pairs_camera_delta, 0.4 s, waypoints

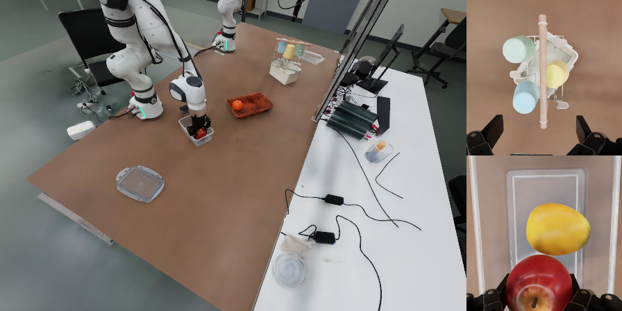R -195 -121 1093, -7 58 81, 78 -48 41, 69. L 418 -932 1271, -7 58 81, -34 75 -57, 88. Camera 868, 7 -59 -81

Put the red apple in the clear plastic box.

R: position x=+1 y=+1 z=-1 rotation rx=-0.2 ry=+0.0 rz=+0.0 grip=+15 | L: position x=+0 y=+0 z=+0 rotation rx=-0.1 ry=+0.0 rz=+0.0 grip=+1
